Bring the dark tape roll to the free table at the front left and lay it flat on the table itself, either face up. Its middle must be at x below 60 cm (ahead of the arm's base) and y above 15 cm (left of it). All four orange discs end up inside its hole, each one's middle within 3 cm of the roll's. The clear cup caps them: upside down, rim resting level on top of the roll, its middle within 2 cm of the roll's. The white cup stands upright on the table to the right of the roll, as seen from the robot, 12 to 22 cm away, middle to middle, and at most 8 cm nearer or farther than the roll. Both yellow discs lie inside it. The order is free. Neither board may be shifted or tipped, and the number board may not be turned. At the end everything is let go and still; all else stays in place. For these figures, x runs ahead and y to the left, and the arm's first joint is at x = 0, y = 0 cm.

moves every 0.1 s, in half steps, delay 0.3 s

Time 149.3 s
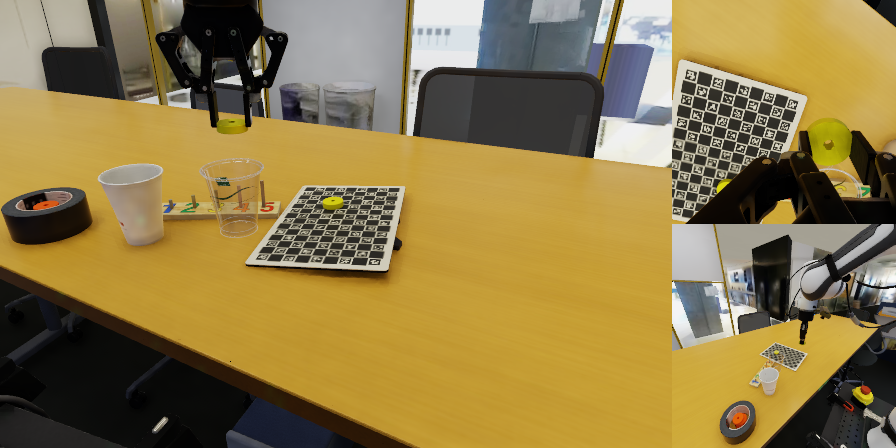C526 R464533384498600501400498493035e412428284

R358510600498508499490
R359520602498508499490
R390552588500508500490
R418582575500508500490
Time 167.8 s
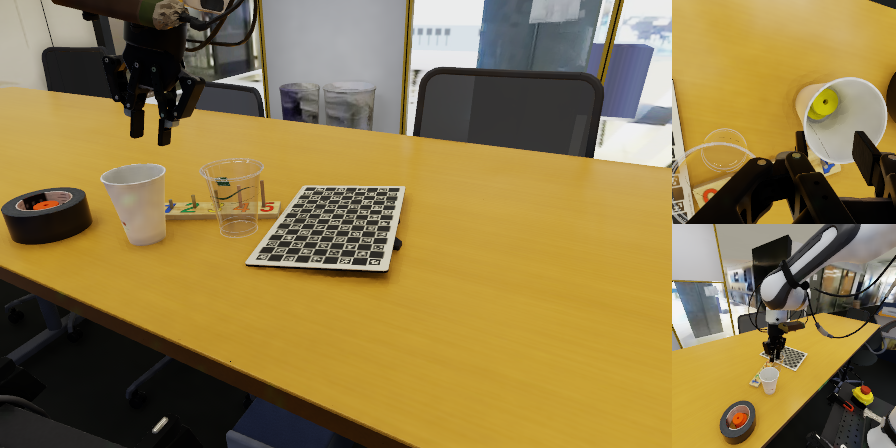C526 R432546407478597495406480529040e416430306

R541490504475576557500
R543488505475576557500
R545488506475576557500
R545486506475576557500
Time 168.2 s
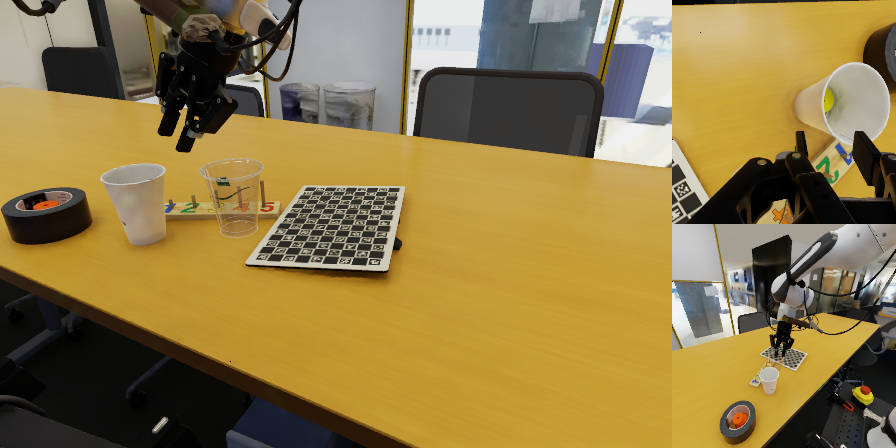C526 R441546405452588498430463562040e423432312

R545486506475576557500
R547486504475576557500
R550486503475576557500
R551486501476576560500
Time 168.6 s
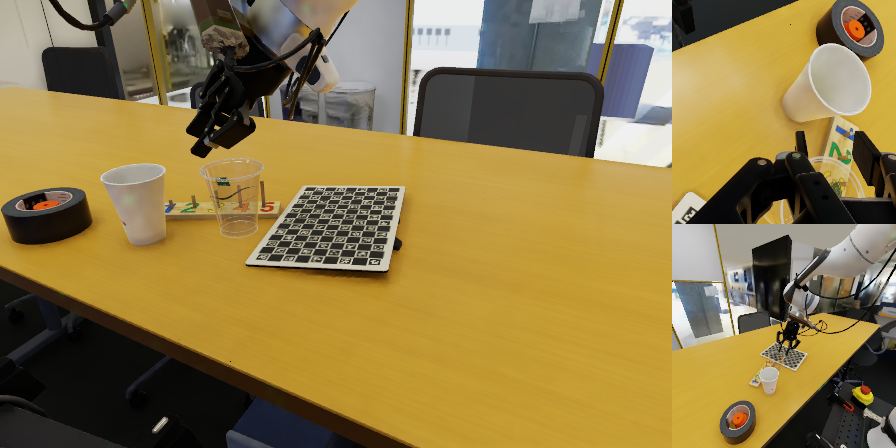C526 R449546404431571513475458587040e430435316

R553488500476576560500
R555492496476578560500
R560500494479576558500
R562508493479574558500
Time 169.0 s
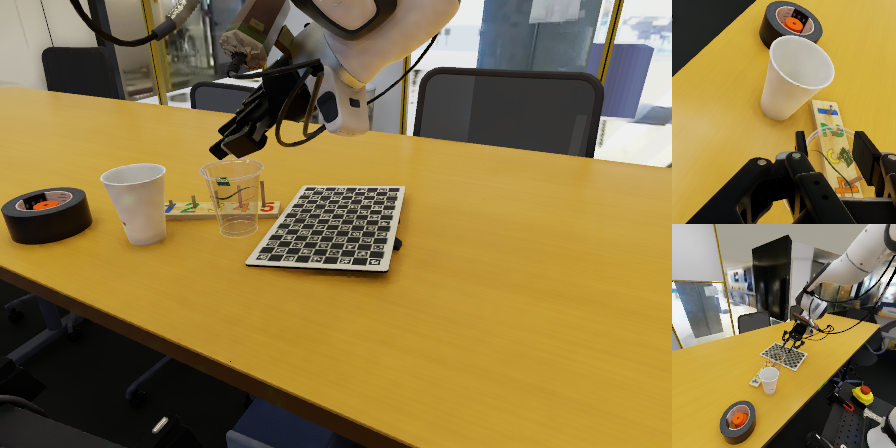C526 R458546404423554534519468593040e437438318

R549516494484562550500
R536524496488548540500
R515514499492530529500
R505502504495518519500
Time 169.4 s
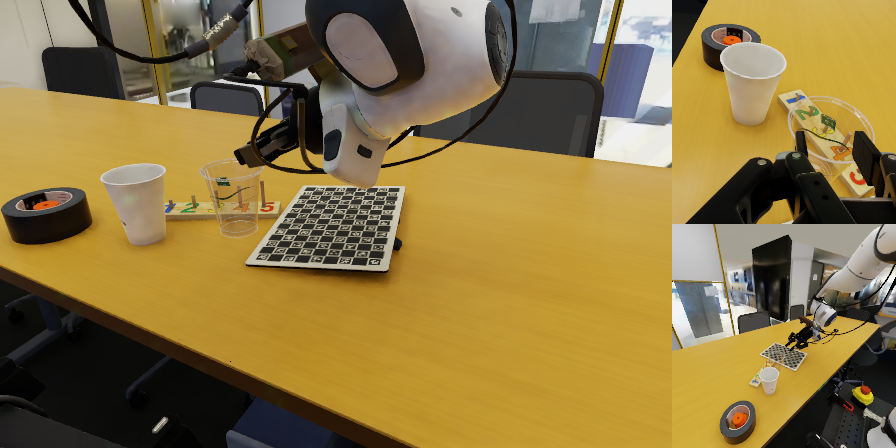C526 R468549402428541557557487581040e442440318

R500488506500512513500
R499482508500508511500
R498480506501508509500
R498480506501508509500
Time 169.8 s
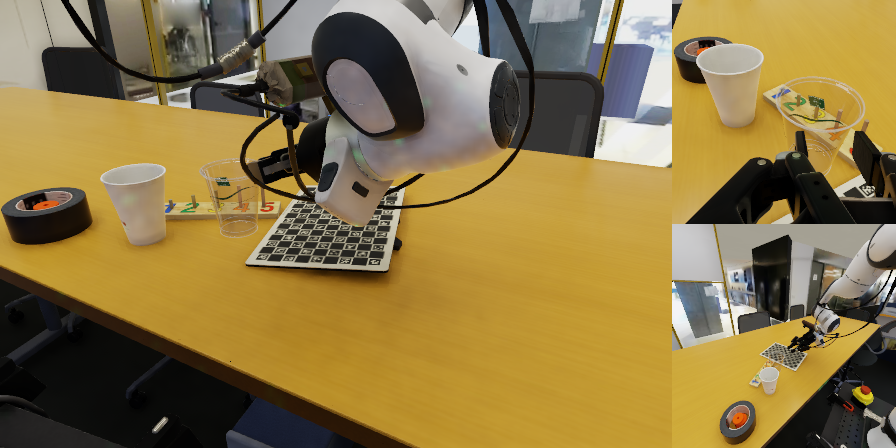C526 R471554401433536565569498573040e445442319

R497482503502506507500
R496486501502504505500
R496488499
R497490497
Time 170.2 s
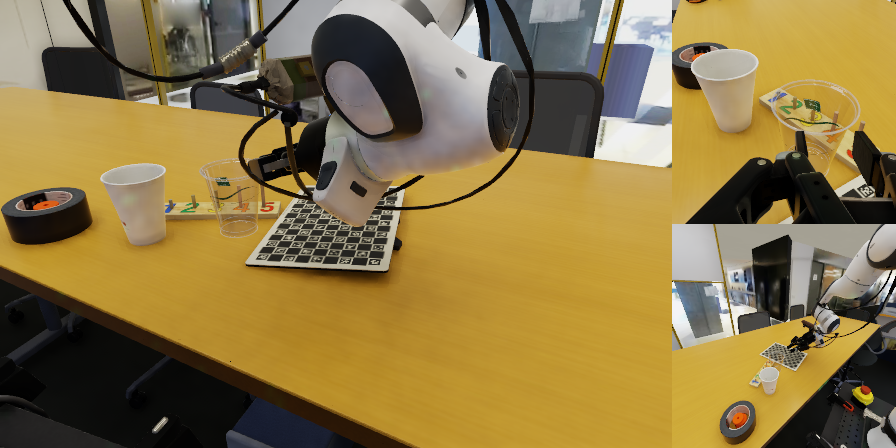C526 R472553402433535566570500571040e445442319

R498494499
R498496499
hold
hold
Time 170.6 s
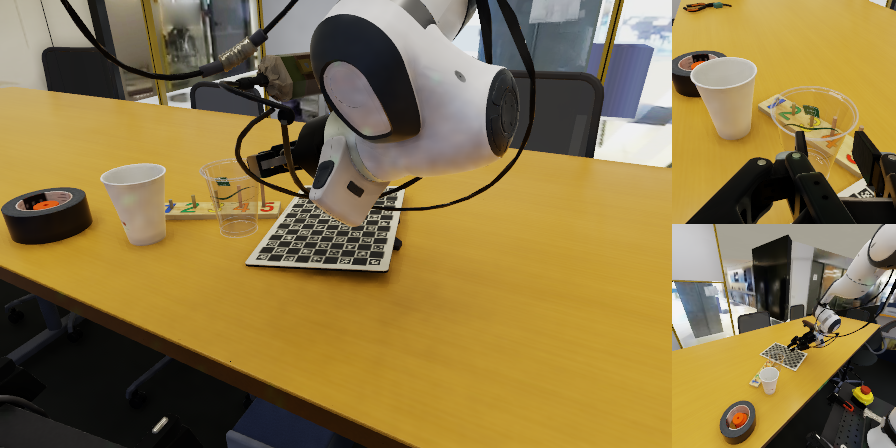C526 R471552402434533567571501570040e445441319

hold
R502504501
R502504501
R502504501
R502504501
R502504501
R502504501
R502504501
R502504501
R502504501
R502504501
R496534505498500499540
R490564511500500500540
R481590517500500500540
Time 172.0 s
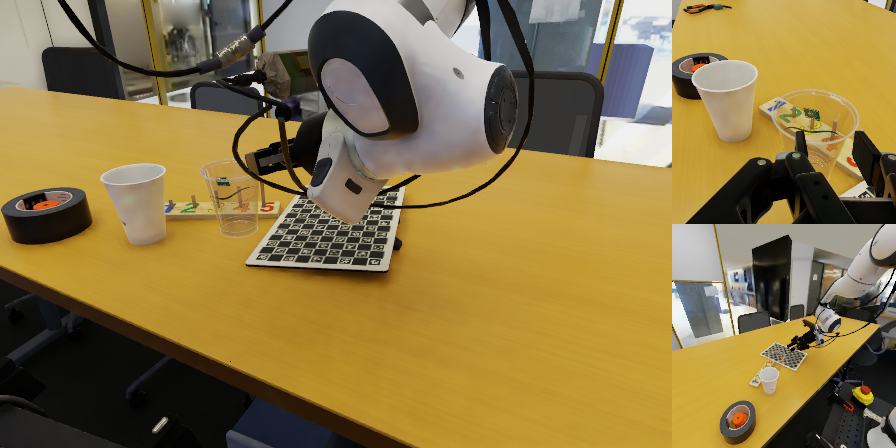C526 R471551402434532567571500570040e444441319

R477606522503498499537
R473606528503498499528
R473596535503498497520
R471576545503498497511
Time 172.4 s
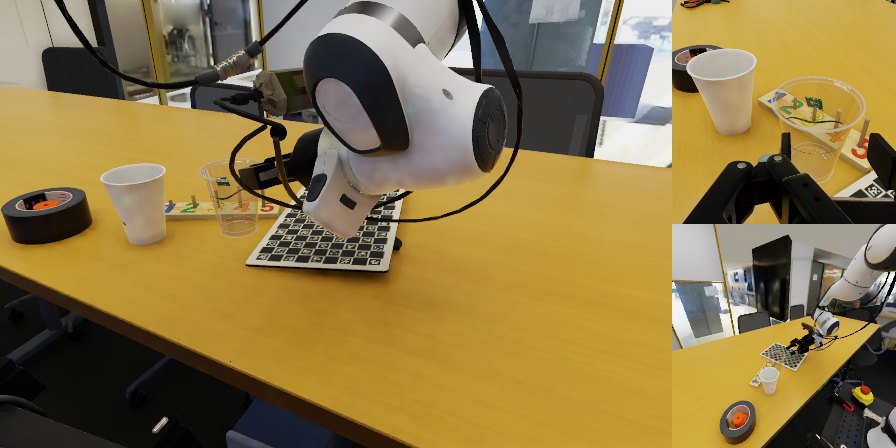C526 R470556403434533567572502570059e446443320

R466556552
R465540555504496495500
R465532555504496495500
R470526549502498494500
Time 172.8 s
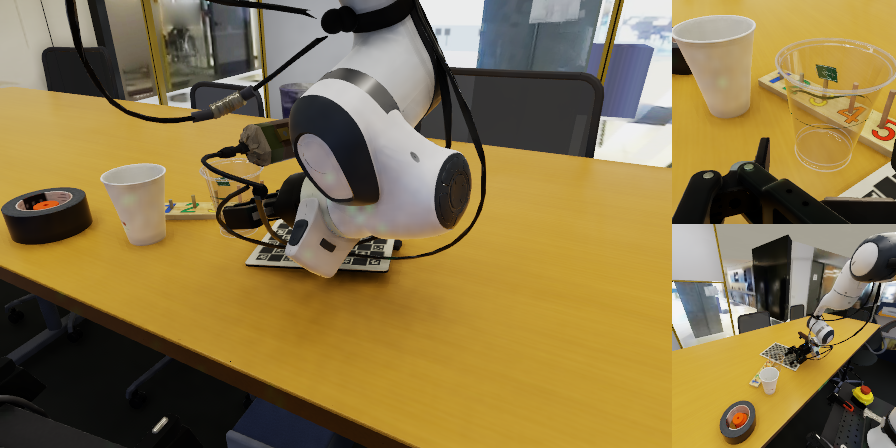C526 R464571407434533568572503569088e450449328

R474526544
R479522535
R483520530
R490518522
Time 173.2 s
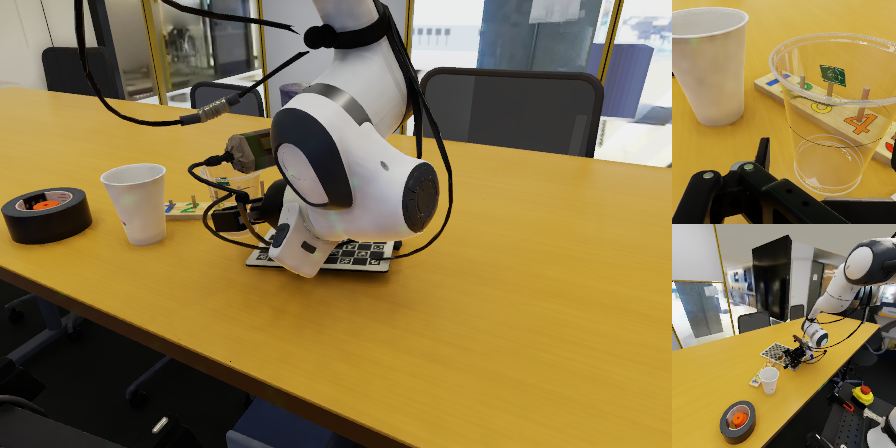C526 R459574413434533567572503570088e450451331

R496514516503498497500
R502512513503498497500
R502512511504498495500
R503510510504498495500
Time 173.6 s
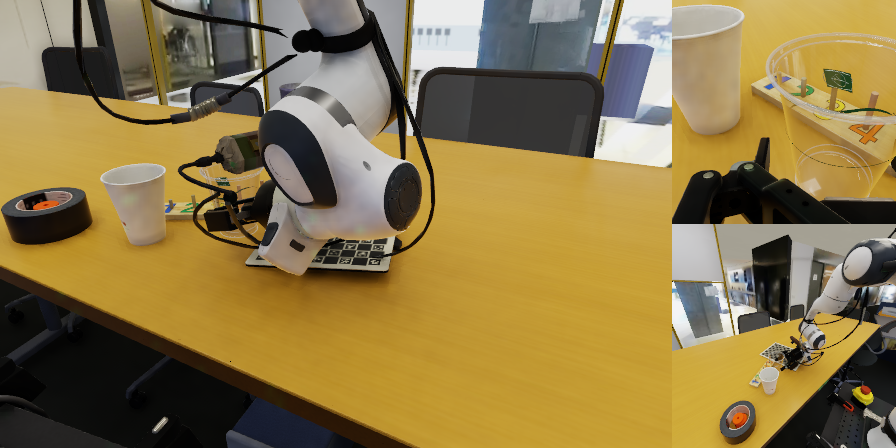C526 R455576416434533567572503569088e449452333

R503510510504498495500
R501508509
R502508507
R501506503
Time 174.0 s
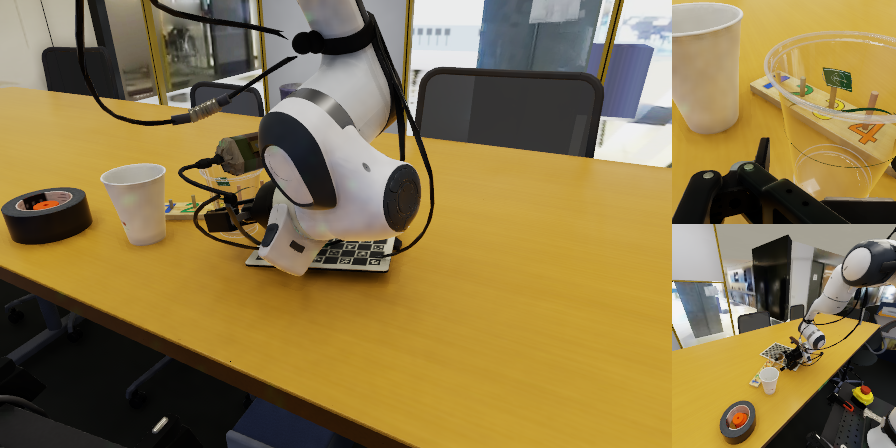C526 R455576417434533568572502569088e449453334

hold
R503500497
R503498497
R501496498
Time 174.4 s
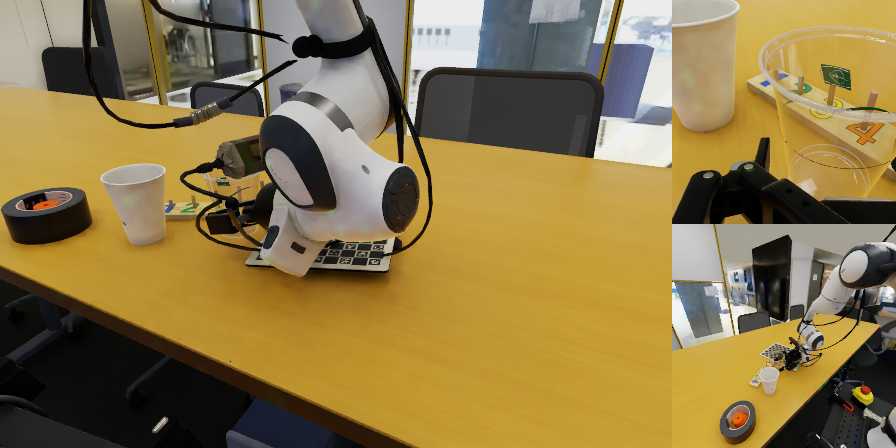C526 R455578418434533567571500570088e449454335

R498496499
R498496499
R498496499
R498496499
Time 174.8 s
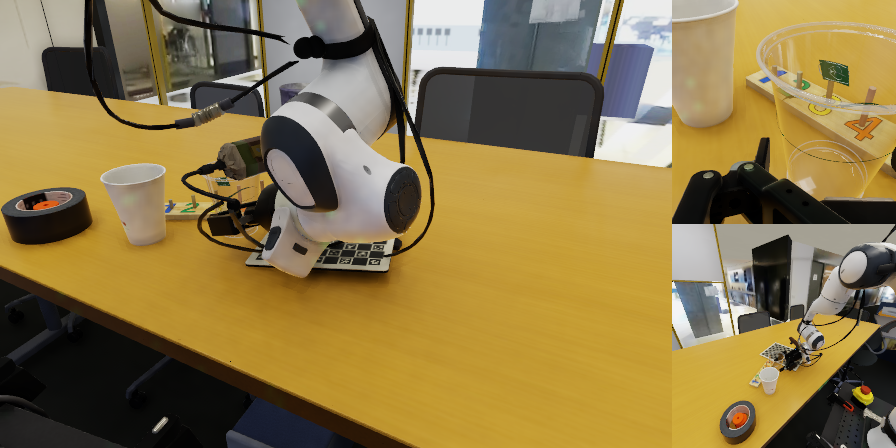C526 R456578418434534567571500570088e449454335

R498496499
R498496499
R498496499
R498496499
R498496499
R498496499
R498496499
R498496499
R498496499499500502460
R498496499499500502460
R498496499499500502460
R499498497499500502460
R501498498499500502460
R501500498499500502460
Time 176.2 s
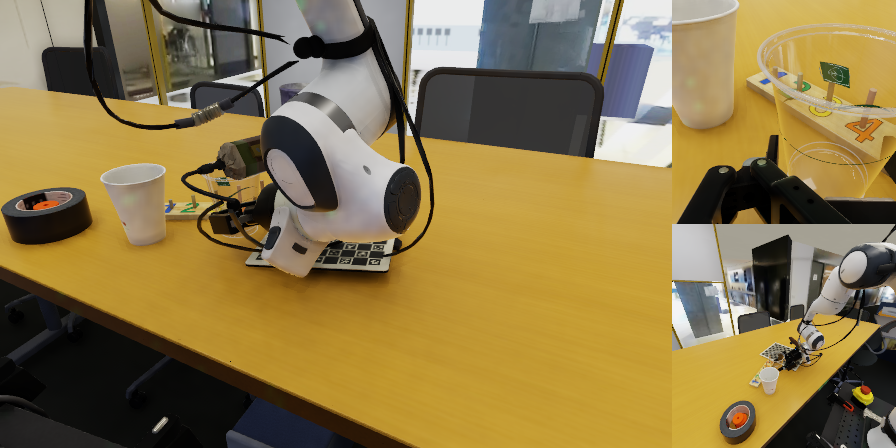C526 R455578418434533567571500570072e449454335

R501500498500500500460
hold
hold
hold
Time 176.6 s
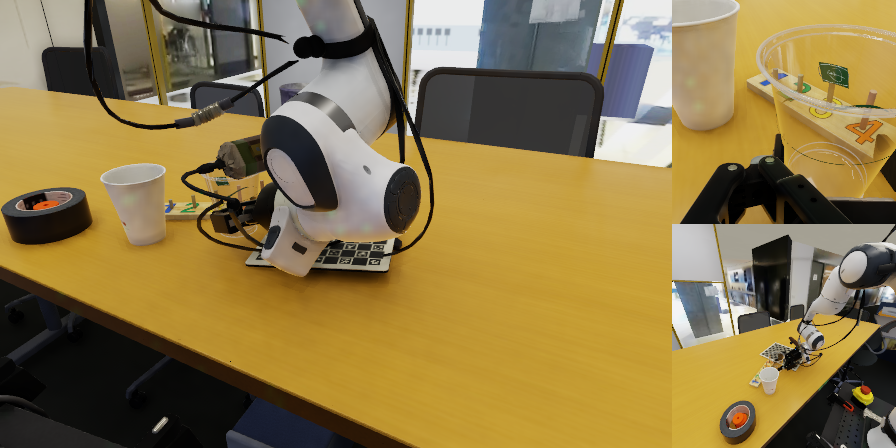C526 R455578418434533567571500570068e449453335

hold
R501468498
R501434498
R501386496490498481490
R499350491481498463490
R493344489469498440490
R483346489463498425490
R458372487460496416490
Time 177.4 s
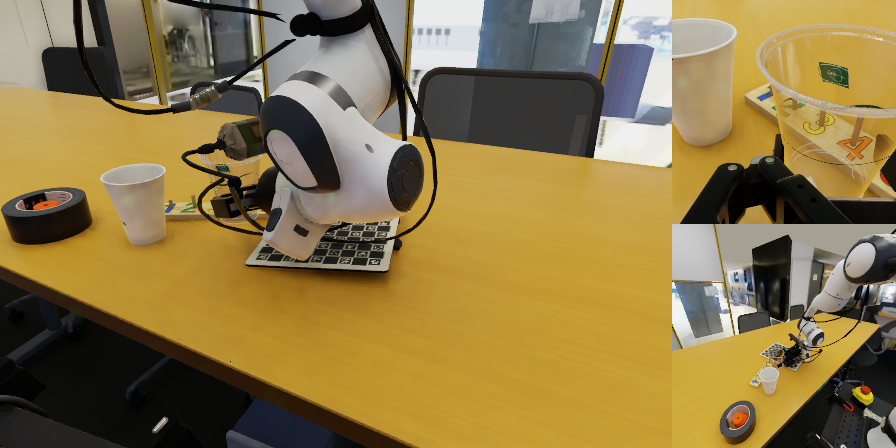C526 R456572419434533567571500570068e447451333

R440400485461496414490
R427434484462496412490
R424460485462496416490
R445480488476498438490
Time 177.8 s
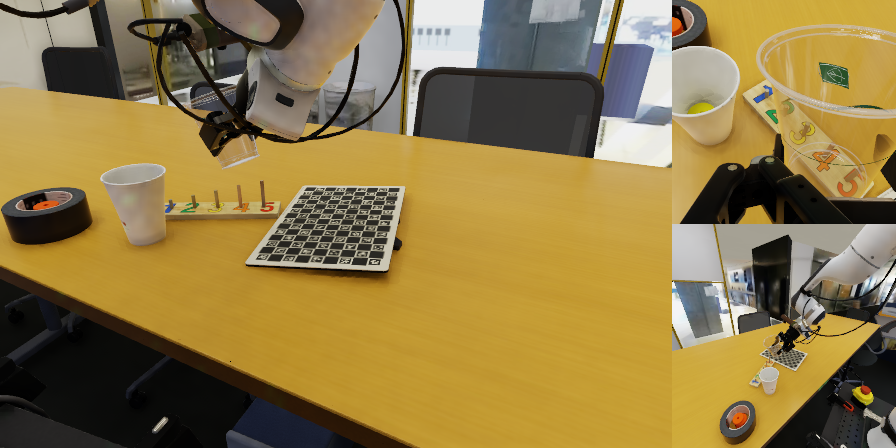C526 R456549419451568555567489574068e427433312

R453488494478498443490
R477496494485500459490
R472496496480498450490
R478496501485498460490
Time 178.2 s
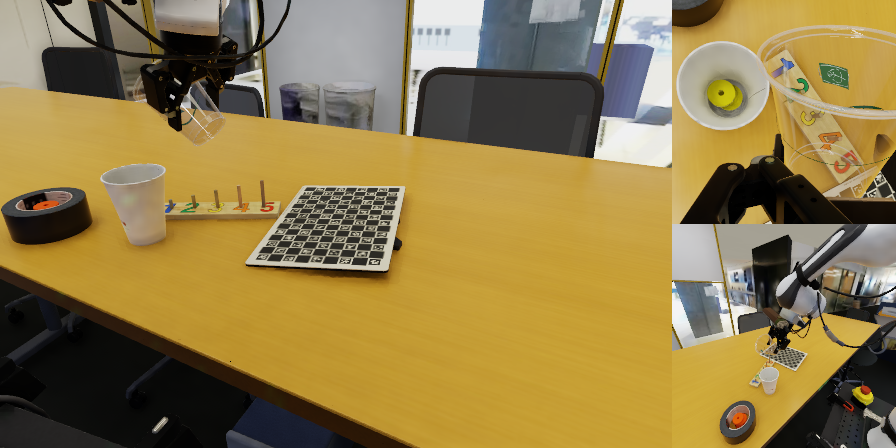C526 R444541418481591538558479579068e415429299

R465492502479496446490
R453490502473496435490
R441488504464496423490
R432482512462496418490
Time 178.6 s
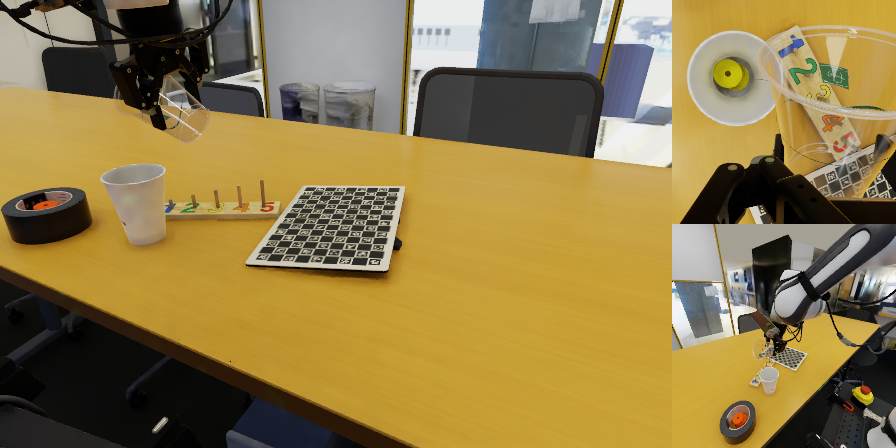C526 R440541417503596528552475581068e411428297

R432482522462494418490
R433488533463494421490
R427496542462494423490
R418506545460496424490
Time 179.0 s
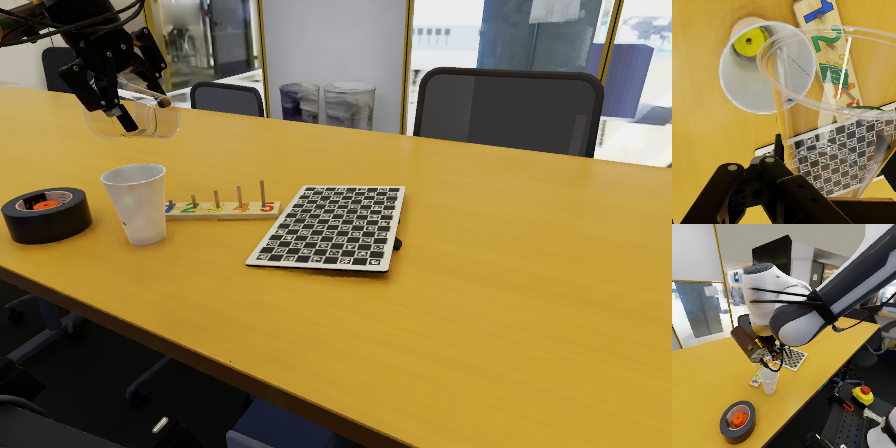C526 R431540413541591511539472588068e407429300

R406514547457496425490
R400524547456498427490
R391532543454500426490
R386536540453502424490
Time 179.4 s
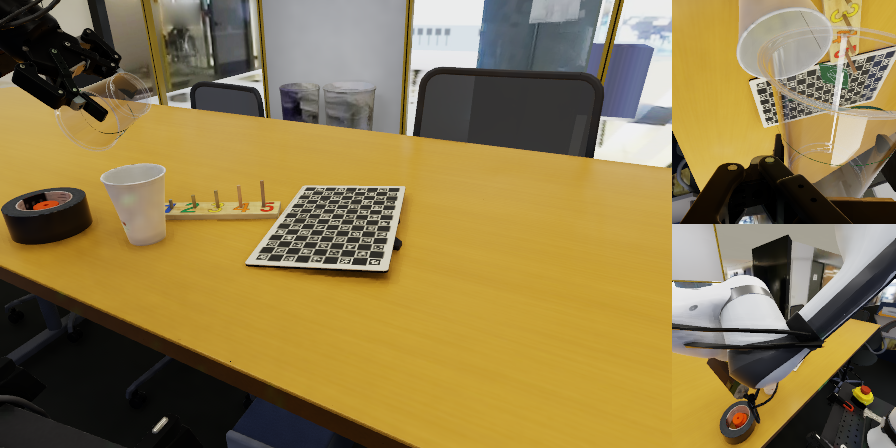C526 R422535412577564497524475594068e407434317

R376542536455502424490
R367546533456504427490e343708624
R382560527464504447490e359686585
R400568523472506465490
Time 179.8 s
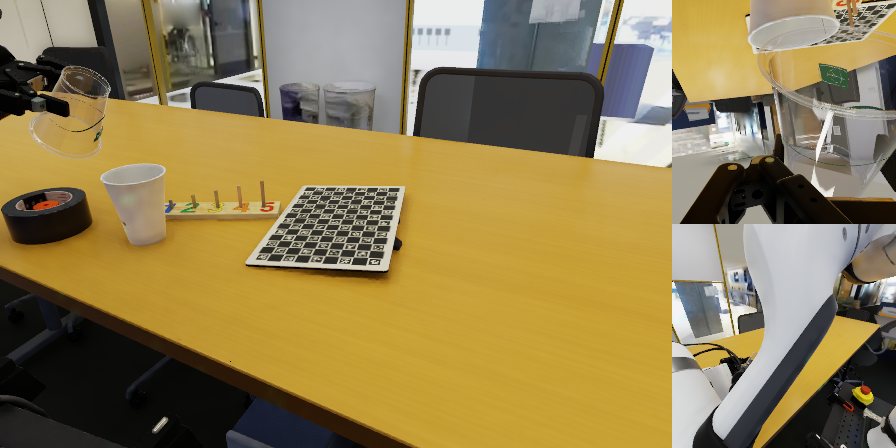C526 R408534415596526491513485598068e400450343

R436566519481508482490
R468560518486510493490
R487542519490508498490
R495526515489508500490
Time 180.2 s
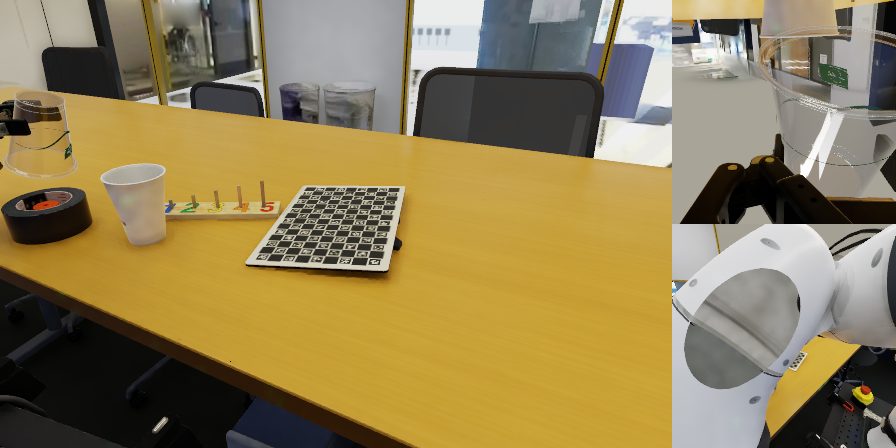C526 R392541416600497491509495599068e383472356

R491516512489504500490
R488510509489504500490
R489510507489502500490
R489512507489502500490
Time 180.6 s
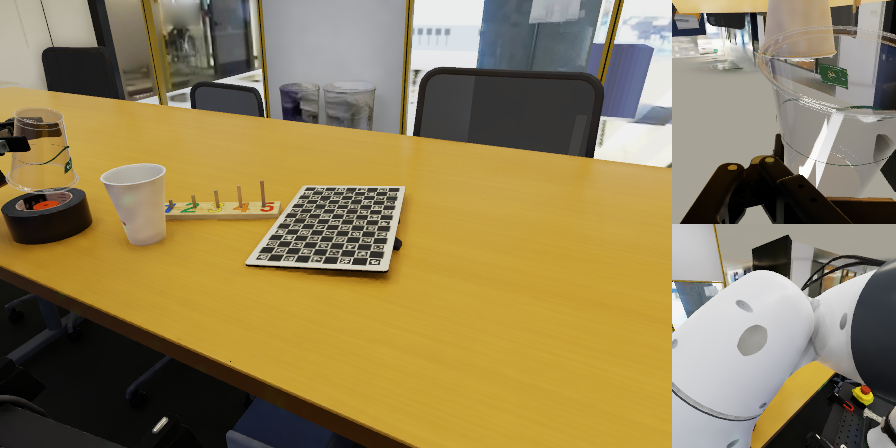C526 R391546418599495488512496599068e380479358

R490512505492502499490
R492510504494500498490
R495506502
hold
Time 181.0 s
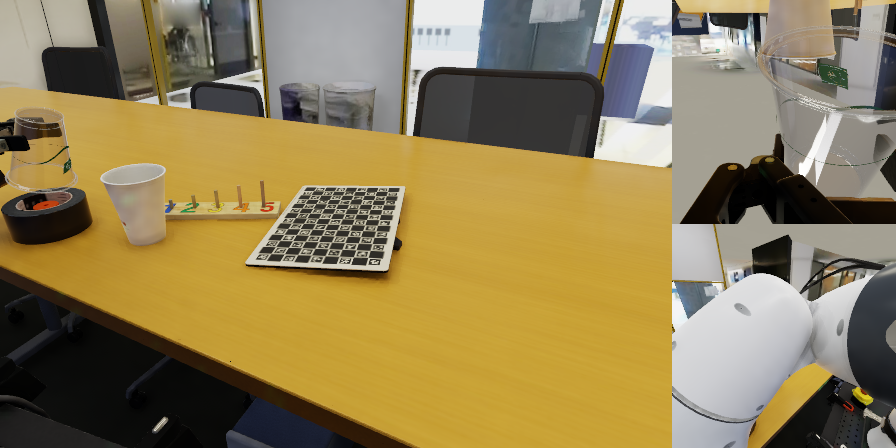C526 R390546418599495487513498599068e379481358

hold
R502496501
R504496499
R503496499
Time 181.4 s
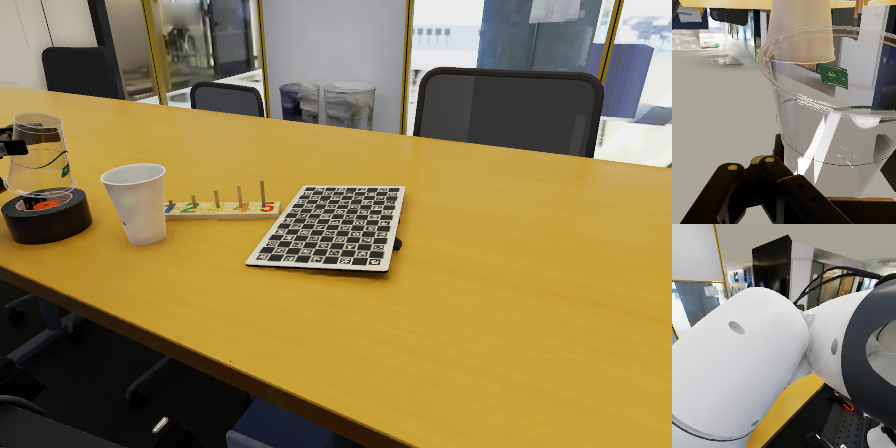C526 R389548419599494487513500599068e378483359

R503498499
R503498499
R503498499
R503498499
R503498499
R503498499
R503498499
R503498499
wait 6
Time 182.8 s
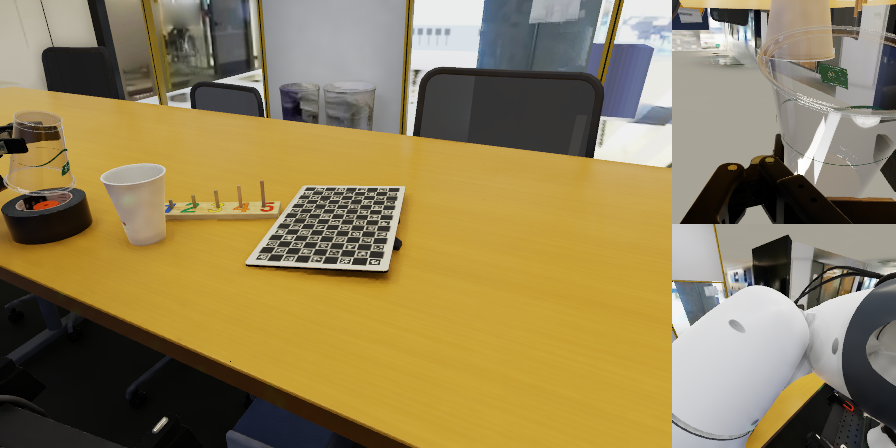C526 R389547419599494487513500599068e378483359

hold
hold
hold
hold
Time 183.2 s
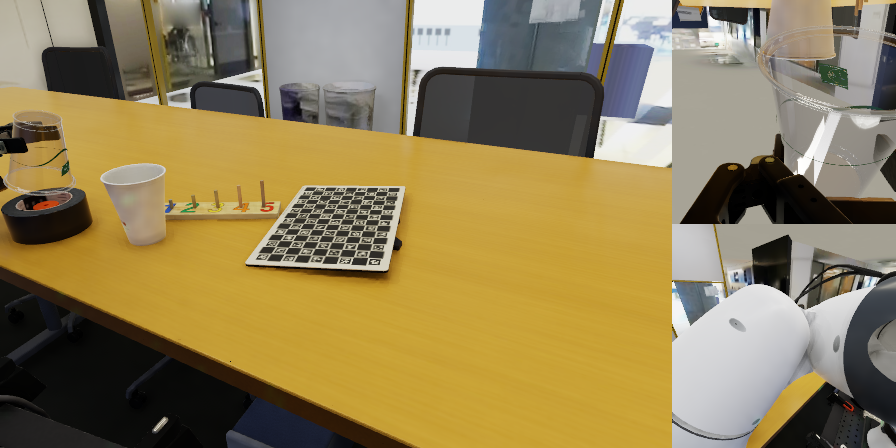C526 R389547419599493487513500599068e378482358

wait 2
R500514500
R502528501
R503536499
R503542499
R501542496
R501540498
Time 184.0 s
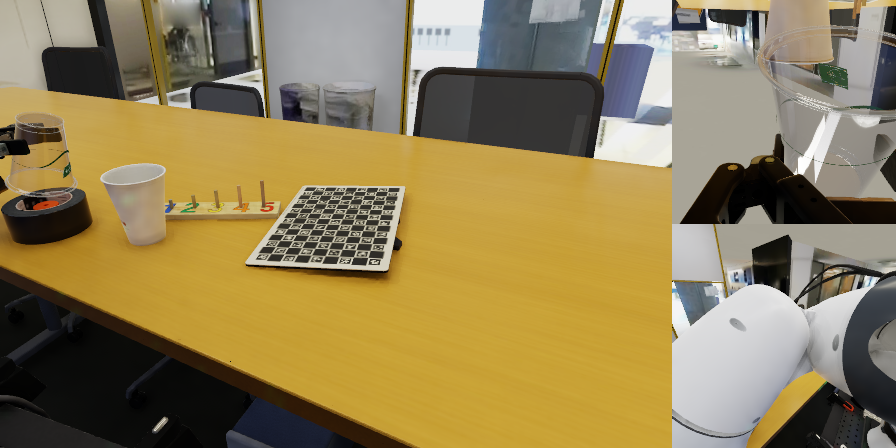C526 R389548419599494488512500599068e378483359

R499530497
R498522499
R491526501501504503490
R486532503501504504490
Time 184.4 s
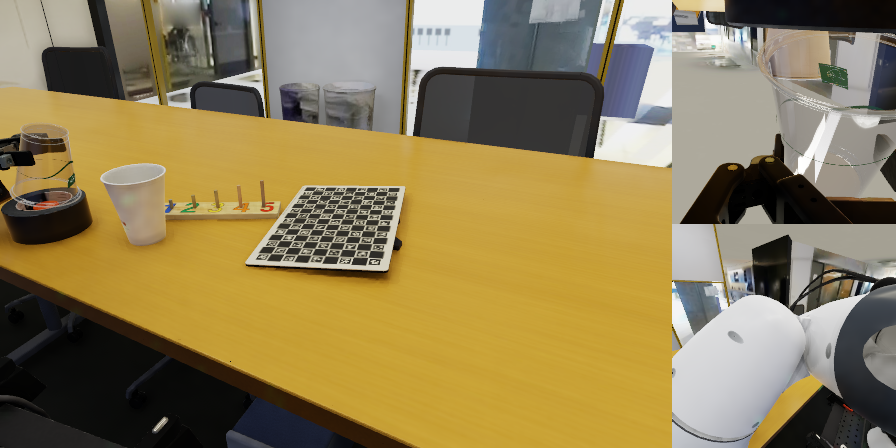C526 R390552419599494489511501599068e378484359

R481538506502504507490e477530498
R476546506501504509490e473534499
R469550508502504511490
R467556509502502513490
R471554509500502511490
R476552506500504511490
R481548506499504508490
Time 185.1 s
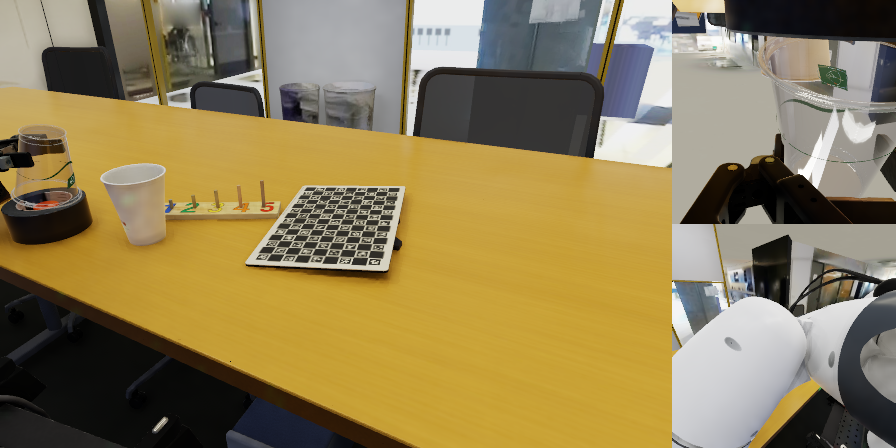C526 R389553419599495488512500599068e377484359

R485548505499504508490
R485546505500504506490
R486546503500504506490
R486546503500504506490
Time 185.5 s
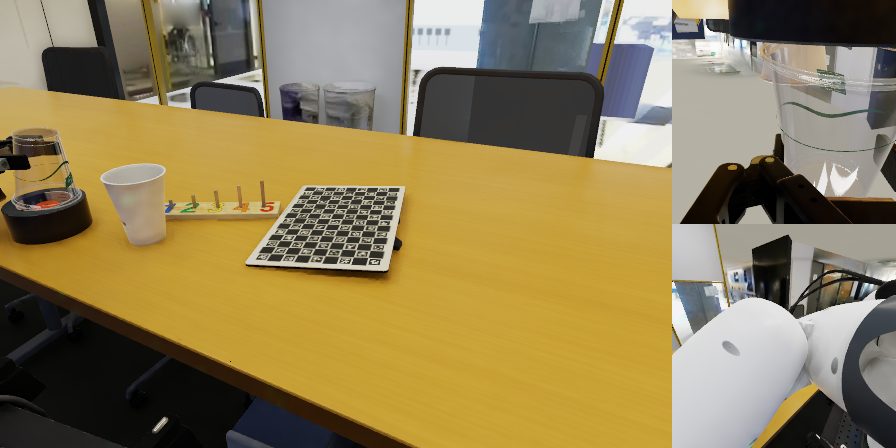C526 R388554419599497489511499599068e376485358

R488546504500504506490
R488530504500504506520
R489514502500504506520
R489484502500504506520
R490448498499506504513
R479420499499506504505
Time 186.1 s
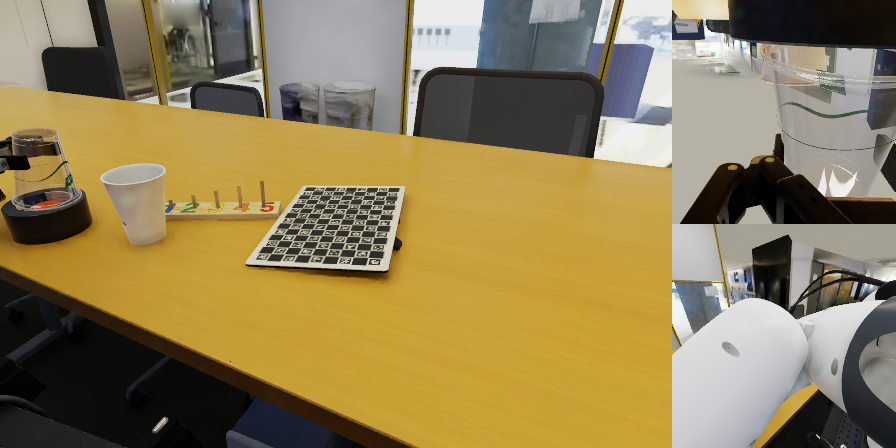C526 R387554419599497489511499599071e376485358

R472400496497506503500
R464406493495506502500
R458420491496504501500e475474474
R465452490494504500500e475490480
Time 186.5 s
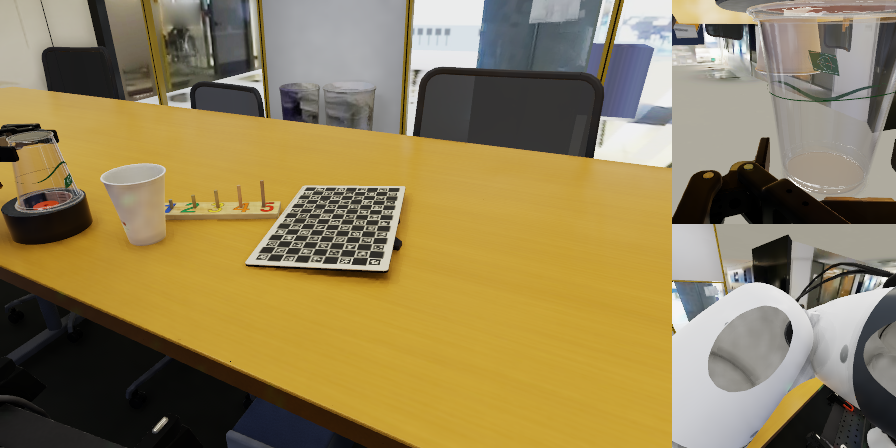C526 R387548421599499489511498599088e376482357

R474476489494504498500
R484492490494506498500
R490498492494506498500
R492498493494506498500
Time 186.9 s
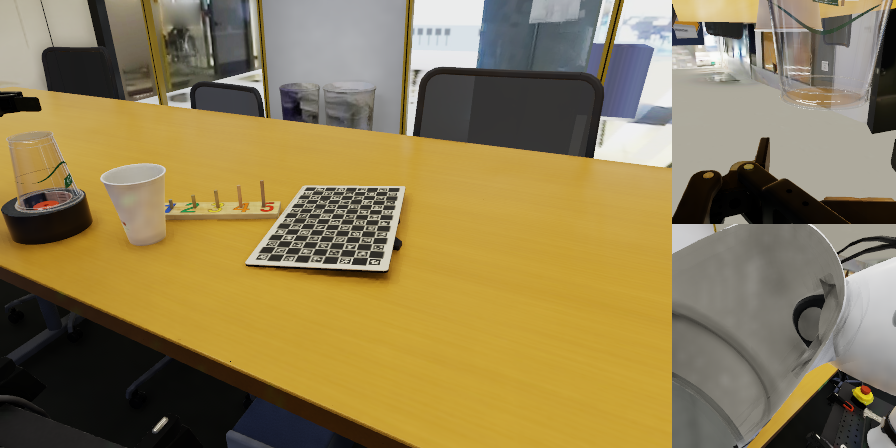C526 R383537421599501490510498599088e375476354

R490498492494506498500
R488498493496506499500
R489500496
R492504499
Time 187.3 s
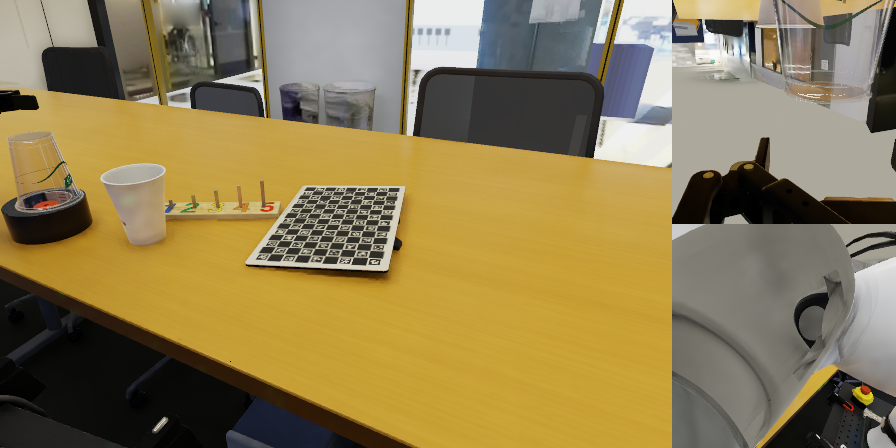C526 R383537421599500489511499599088e375476354

R496506501
R499506502
R502504501
hold
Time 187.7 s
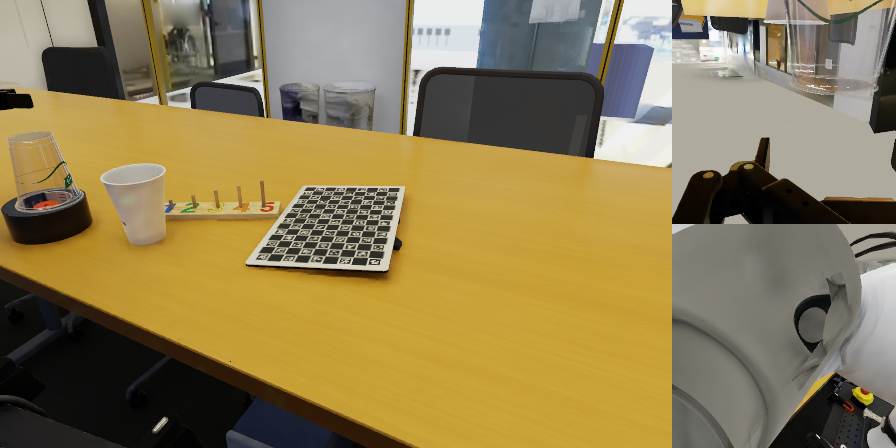C526 R381536420599500488512500599088e373477353

hold
hold
hold
hold
